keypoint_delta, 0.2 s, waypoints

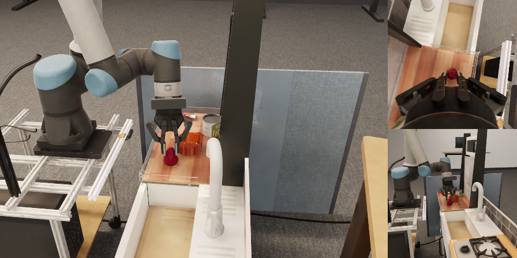R -67 618 877, 3 95 -32, -100 0 -8, 24. Camera 668, 0 53 85, 100 0 0

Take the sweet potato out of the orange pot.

R500500500514500501486500499
